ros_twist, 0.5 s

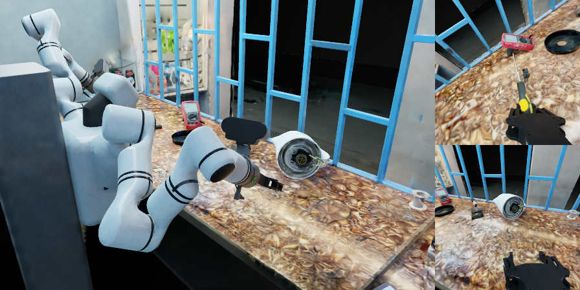R 243 -422 141, 77 29 -57, 36 -93 0, 62. L 310 523 112, 67 0 -74, -43 -82 -38, 29. Camera -335 -907 559, 60 70 -39, 76 -66 0

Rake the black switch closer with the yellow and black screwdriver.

right_twist: {linear: {x: 0.000, y: 0.000, z: 0.000}, angular: {x: 0.00, y: 0.00, z: 0.00}}
right_gripper: {position: 0.062}
left_twist: {linear: {x: 0.094, y: -0.142, z: 0.096}, angular: {x: -0.18, y: -0.06, z: 0.28}}
left_gripper: {position: 0.000}
